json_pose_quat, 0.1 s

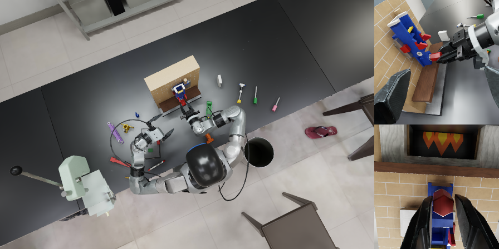R 342 -50 115, 96 6 -28, -8 100 -6, 23. L 270 69 197, 32 -92 -21, -89 -21 -41, 81. Camera 17 69 1189, 20 -8 -98, -41 -91 -1
{"right": {"position": [0.342, -0.050, 0.115], "rotation": [0.600, -0.048, 0.798, -0.001], "gripper": 0.023}, "left": {"position": [0.270, 0.069, 0.197], "rotation": [0.245, 0.521, -0.578, 0.578], "gripper": 0.081}}

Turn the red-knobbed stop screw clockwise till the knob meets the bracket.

{"right": {"position": [0.347, -0.052, 0.119], "rotation": [0.608, -0.046, 0.793, -0.004], "gripper": 0.015}, "left": {"rotation": [0.245, 0.521, -0.578, 0.579], "gripper": 0.082}}
